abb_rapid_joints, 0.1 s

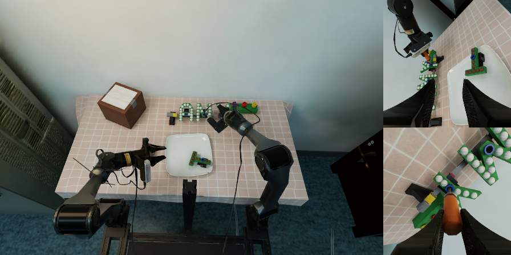R joints 21 102 -70 -34 28 -87, 449 -183 146, 64 -2 -76, 56 69 45, 20. L joints 3 63 -22 92 -64 -4, 205 109 208, 38 -87 -32, -64 0 -77, 34. Camera -190 -1 1019, 54 -1 -84, 1 -100 2
T_ROB_R: MoveAbsJ [21.3,102.0,-69.9,-33.6,28.2,-87.0], vmax, fine, tool0;
T_ROB_R: g_MoveTo 19.7;
T_ROB_L: MoveAbsJ [2.6,62.7,-22.0,92.2,-63.6,-4.4], vmax, fine, tool0;
T_ROB_L: g_MoveTo 34.0;

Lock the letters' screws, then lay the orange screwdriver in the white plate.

T_ROB_R: MoveAbsJ [20.7,102.9,-70.0,-32.8,26.4,-87.7], vmax, fine, tool0;
T_ROB_R: g_MoveTo 0.0;
T_ROB_L: g_MoveTo 34.6;
